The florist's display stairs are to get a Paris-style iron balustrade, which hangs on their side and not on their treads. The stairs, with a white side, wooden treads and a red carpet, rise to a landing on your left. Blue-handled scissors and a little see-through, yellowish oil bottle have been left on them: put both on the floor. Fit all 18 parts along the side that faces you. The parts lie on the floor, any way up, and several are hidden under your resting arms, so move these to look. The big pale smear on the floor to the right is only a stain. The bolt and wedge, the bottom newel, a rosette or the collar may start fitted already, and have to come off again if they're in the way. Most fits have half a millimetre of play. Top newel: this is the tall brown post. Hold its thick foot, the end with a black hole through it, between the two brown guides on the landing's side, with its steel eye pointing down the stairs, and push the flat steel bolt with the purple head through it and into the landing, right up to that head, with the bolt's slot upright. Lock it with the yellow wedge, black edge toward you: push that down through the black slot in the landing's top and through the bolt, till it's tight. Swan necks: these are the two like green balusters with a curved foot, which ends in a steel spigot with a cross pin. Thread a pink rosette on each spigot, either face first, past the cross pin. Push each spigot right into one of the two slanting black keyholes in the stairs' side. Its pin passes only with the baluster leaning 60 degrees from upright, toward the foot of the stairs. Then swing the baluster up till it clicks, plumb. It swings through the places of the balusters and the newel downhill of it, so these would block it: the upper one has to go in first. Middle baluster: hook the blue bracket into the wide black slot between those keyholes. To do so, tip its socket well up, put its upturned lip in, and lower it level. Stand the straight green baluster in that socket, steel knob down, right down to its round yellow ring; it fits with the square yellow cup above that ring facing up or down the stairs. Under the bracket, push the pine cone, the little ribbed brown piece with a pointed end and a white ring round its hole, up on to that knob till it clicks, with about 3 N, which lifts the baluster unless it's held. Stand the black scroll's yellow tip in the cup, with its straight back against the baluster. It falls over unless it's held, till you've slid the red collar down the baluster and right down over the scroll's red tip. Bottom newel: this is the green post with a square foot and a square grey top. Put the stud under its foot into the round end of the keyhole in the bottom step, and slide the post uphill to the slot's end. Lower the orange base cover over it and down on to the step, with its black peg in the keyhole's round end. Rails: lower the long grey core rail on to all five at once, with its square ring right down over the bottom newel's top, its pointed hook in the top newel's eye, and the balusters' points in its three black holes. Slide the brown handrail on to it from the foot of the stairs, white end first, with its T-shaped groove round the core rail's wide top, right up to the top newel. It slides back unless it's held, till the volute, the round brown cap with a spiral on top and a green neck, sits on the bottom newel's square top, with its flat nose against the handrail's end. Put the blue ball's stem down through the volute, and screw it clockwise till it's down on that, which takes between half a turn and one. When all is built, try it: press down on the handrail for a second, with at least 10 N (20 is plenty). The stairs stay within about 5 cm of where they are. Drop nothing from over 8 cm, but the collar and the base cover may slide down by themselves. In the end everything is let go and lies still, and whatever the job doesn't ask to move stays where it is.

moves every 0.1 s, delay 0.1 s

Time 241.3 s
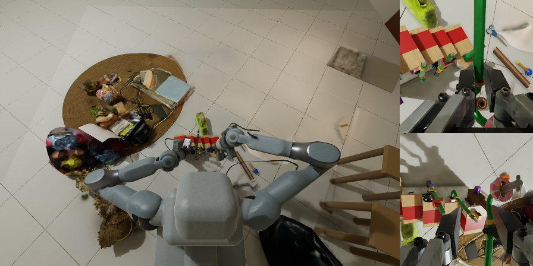C566 R511759325451587494418451471036e623657294 L498760338555568548582466455010e374708268

R484534498477520512500 L490501474518530501491
R484534499478520512500 L489504474517529501491
R484535498478520512500 L488506476517528501491
R483535498478520512500 L488511479518528500491
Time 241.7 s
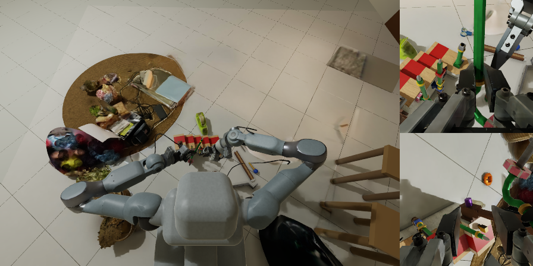C566 R502771324432571485427433514036e622669299 L495759328575555536551486415010e366695253

R483535497478519512500 L488516481518529500491
R483535497478519512500 L488529484518529501491
R484536498477520511500 L490537489519528500491
R487532498481516509500e497542500 L492546490518528500491
